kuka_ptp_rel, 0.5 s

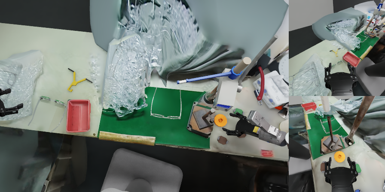R joints 43 55 -60 -59 35 -9 65, 458 -286 54, 19 74 -64, 97 -24 1, 69. L joints 77 48 -85 -97 -47 20 -71, 255 539 264, 71 -38 -59, -48 -88 0, 70. Camera 195 28 1003, 27 8 -96, 30 -96 0

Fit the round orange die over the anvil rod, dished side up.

R: PTP_REL {A1 0.31, A2 -4.34, A3 -0.85, A4 4.64, A5 -1.45, A6 -1.56, A7 -0.89}
R: GRIP(69.8)
